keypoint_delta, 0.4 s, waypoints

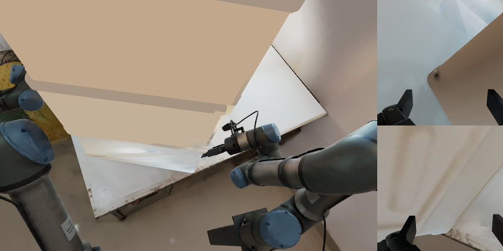R 203 927 351, -72 69 -6, 59 65 47, 88. L -307 918 632, 78 58 25, 59 -53 -62, 88. Camera 1002, 12 88 46, 99 -14 0

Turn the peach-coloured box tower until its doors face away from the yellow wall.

R485497485499494497500502483 L515497532505486486508501491
